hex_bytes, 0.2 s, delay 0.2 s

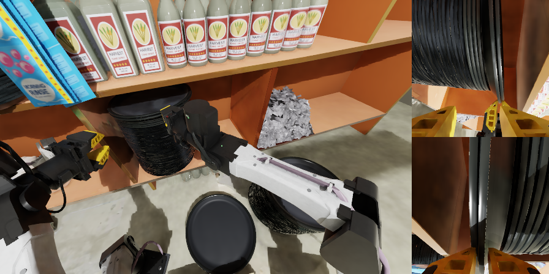R -150 255 381, -70 -1 72, -1 100 0, 8. L -305 257 266, 21 23 95, 14 -97 20, 34. Camera 865, -5 69 72, 100 8 0

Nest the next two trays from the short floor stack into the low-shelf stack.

80380A82D80C7F1801EBB800800800800800800A40
